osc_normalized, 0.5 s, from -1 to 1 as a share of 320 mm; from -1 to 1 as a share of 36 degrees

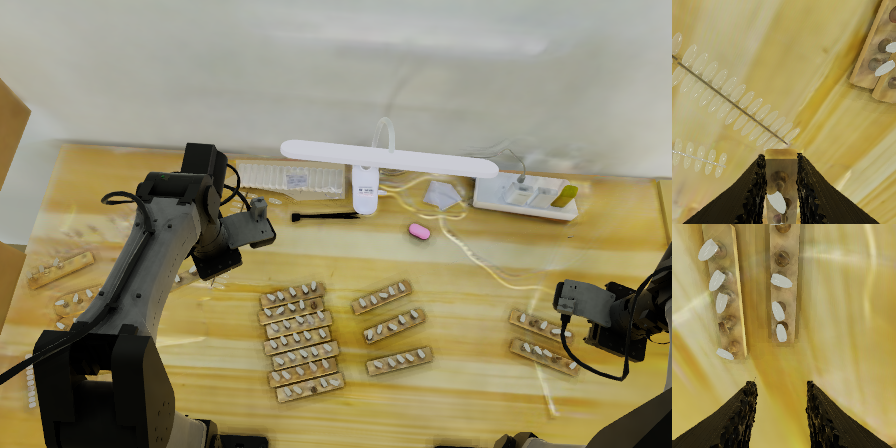R 214 -383 80, -1 1 -100, 94 -34 -1, 33. L 302 228 87, 1 0 -100, -87 -48 -1, 21. Camera 52 34 854, 39 1 -92, 5 -100 1

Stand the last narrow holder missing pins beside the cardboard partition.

[0.000, 0.000, 0.000, 0.000, 0.000, 0.000, 0.28, 0.112, 0.419, -0.008, -0.004, 0.015, 0.087, 0.77]
